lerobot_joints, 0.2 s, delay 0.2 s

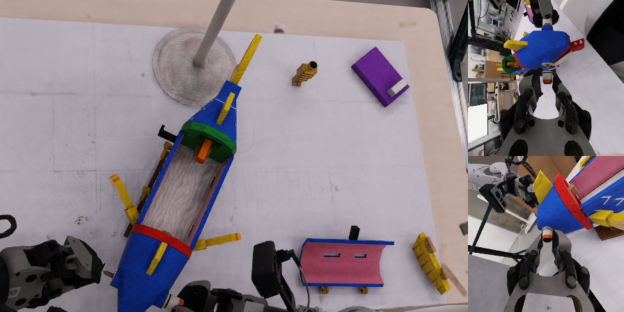R joints -90 -56 27 -86 -44 -24 -13, 149 66 116, 30 94 -18, 63 -34 -70, 18. L joints 82 -28 -34 -90 129 5 41, 203 182 121, 11 -87 -49, -62 33 -72, 18. Camera 147 199 852, 26 -28 -92, -8 -96 27
{"right_j1.pos": -90.2, "right_j2.pos": -56.3, "right_j3.pos": 27.4, "right_j4.pos": -86.5, "right_j5.pos": -43.6, "right_j6.pos": -23.8, "right_j7.pos": -13.0, "right_grip.pos": 15, "left_j1.pos": 82.1, "left_j2.pos": -28.4, "left_j3.pos": -34.4, "left_j4.pos": -90.2, "left_j5.pos": 129.2, "left_j6.pos": 5.2, "left_j7.pos": 41.1, "left_grip.pos": 15}

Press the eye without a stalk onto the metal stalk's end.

{"right_j1.pos": -90.2, "right_j2.pos": -56.3, "right_j3.pos": 27.4, "right_j4.pos": -86.5, "right_j5.pos": -43.6, "right_j6.pos": -23.8, "right_j7.pos": -13.0, "right_grip.pos": 0, "left_j1.pos": 82.5, "left_j2.pos": -28.6, "left_j3.pos": -34.0, "left_j4.pos": -91.7, "left_j5.pos": 129.6, "left_j6.pos": 4.7, "left_j7.pos": 39.5, "left_grip.pos": 0}
